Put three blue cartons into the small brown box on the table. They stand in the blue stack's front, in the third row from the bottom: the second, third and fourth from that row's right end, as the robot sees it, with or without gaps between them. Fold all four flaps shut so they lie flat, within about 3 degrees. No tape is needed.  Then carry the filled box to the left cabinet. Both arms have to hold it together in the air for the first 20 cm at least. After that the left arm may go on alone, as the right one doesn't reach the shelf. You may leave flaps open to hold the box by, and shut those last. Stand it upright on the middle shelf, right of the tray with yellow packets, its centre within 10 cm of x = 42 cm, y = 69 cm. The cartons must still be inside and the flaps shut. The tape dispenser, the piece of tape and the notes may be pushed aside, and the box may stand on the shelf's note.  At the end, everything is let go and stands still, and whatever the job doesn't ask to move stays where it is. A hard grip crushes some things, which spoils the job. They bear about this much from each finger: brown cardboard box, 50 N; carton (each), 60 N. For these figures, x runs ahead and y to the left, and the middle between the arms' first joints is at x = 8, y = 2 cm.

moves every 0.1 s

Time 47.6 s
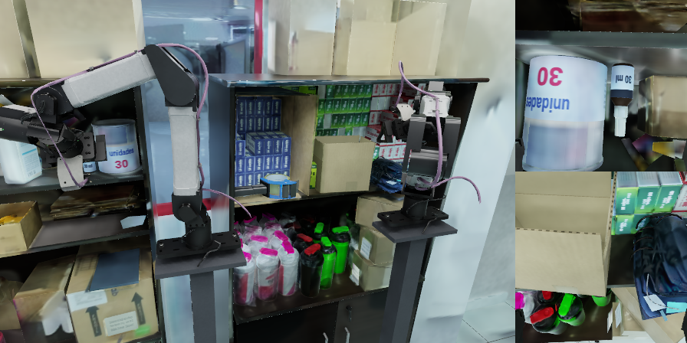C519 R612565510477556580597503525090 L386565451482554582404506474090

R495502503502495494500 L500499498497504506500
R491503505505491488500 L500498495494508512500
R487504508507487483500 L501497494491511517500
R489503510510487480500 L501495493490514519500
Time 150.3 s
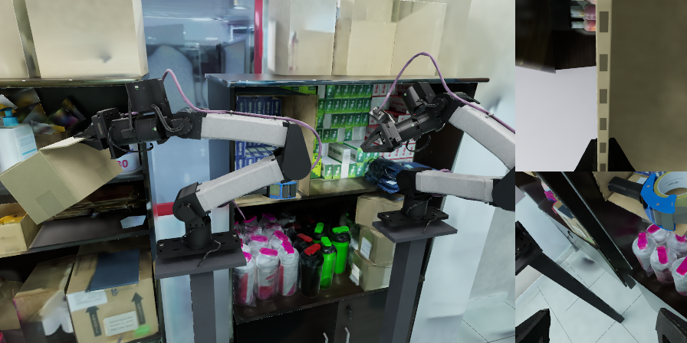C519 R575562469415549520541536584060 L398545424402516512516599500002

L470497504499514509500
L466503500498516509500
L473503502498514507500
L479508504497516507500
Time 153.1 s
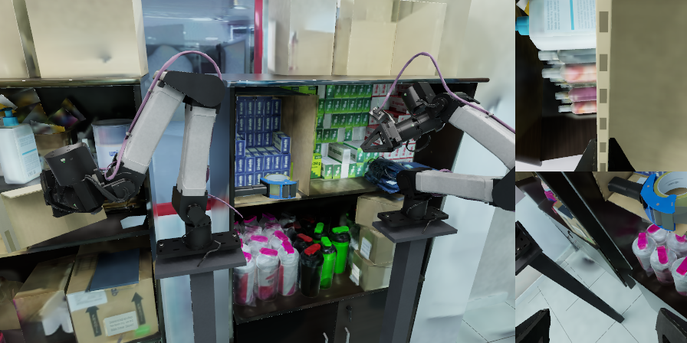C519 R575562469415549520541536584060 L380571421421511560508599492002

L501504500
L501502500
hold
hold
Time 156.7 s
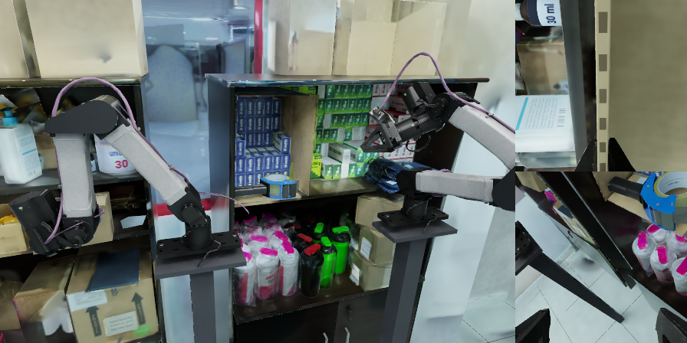C519 R575562469415549520541536584060 L371595441463504593501600497003

L498521506500500497500
L496520507499500497500
L495519510499500496500
L495518513499500496500
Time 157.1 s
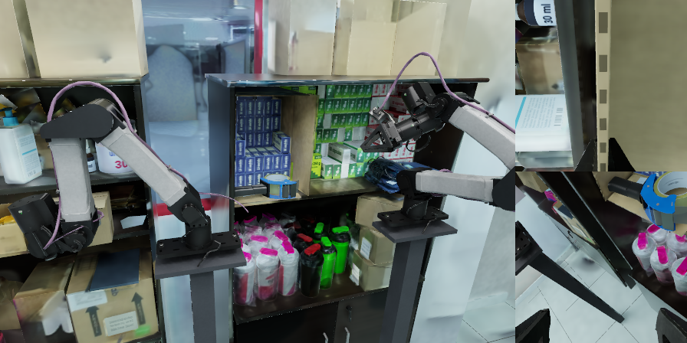C519 R575562469415549520541536584060 L371596441464503593501600497002

L495519514499500496500
L495519513499500496500
L496518510499499496500
L497516508499498496500
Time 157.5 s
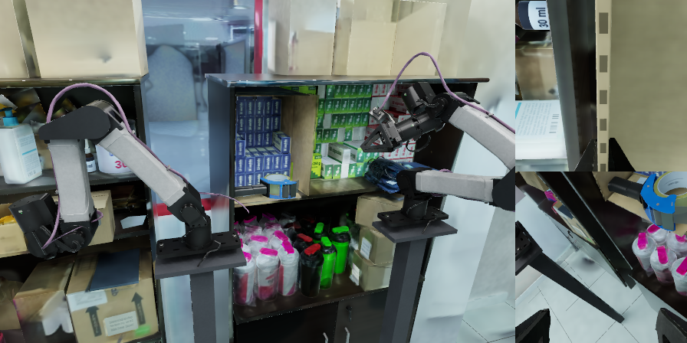C519 R575562469415549520541536584060 L370597443466503594501600497002

L497515507499498496500
L497515506499498496500
L498515506499498496500
L498515506499498496500
L498514505499498496500
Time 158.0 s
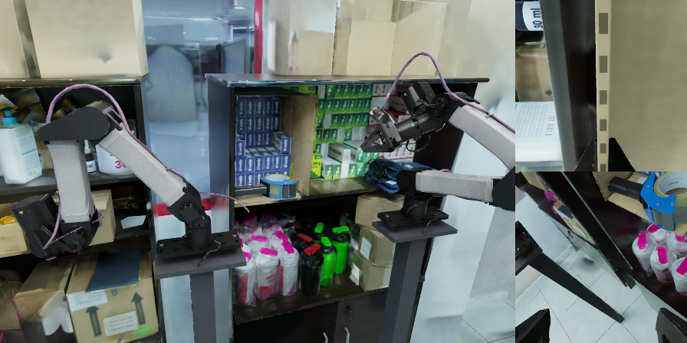C519 R575562469415549520541536584060 L370599445465504594501600496002

L499511503499499497500
L499507501500499497500
L499503499
hold
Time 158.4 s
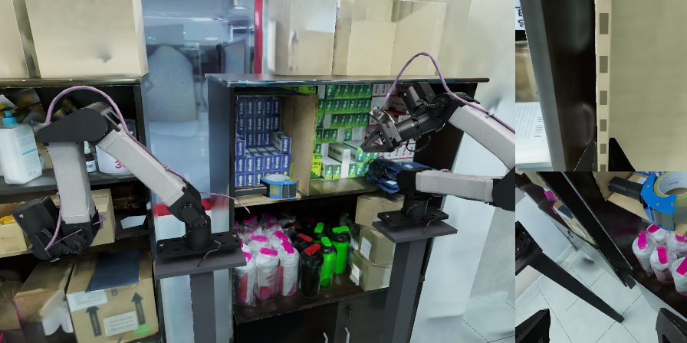C519 R575562469415549520541536584060 L370601445464505593502600495003

hold
hold
L503494491501497498529
L507488482501495498529
L508478484500494499518
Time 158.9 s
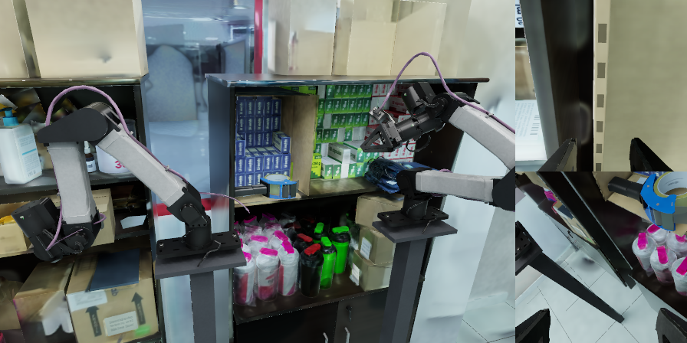C519 R575562469415549520541536584060 L371601444463506593506600496030

L507466488499494501500
L500459498497495502500
L497462505495495501500
L494471513494495499500
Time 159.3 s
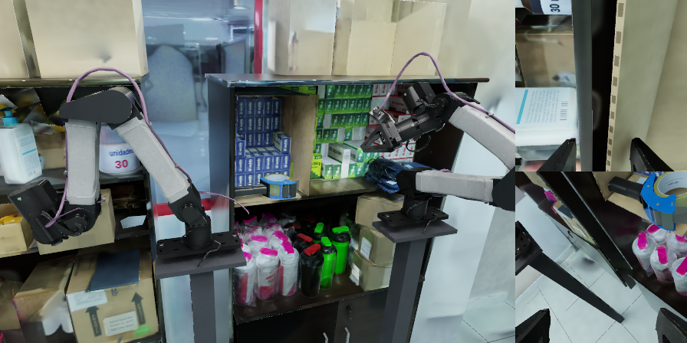C519 R575562469415549520541536584060 L370590443457508590505600493030

L494478521493496497500
L492489526493497495500
L489495526492496494500
L487502524492495493500
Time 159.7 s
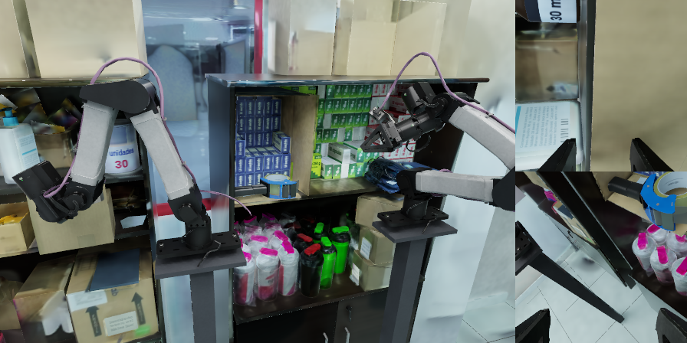C519 R575562469415549520541536584060 L368588452457518588512598486030

L486505523492494493500
L487511518492494494500
L488515514492494495500
L491521506493495496500
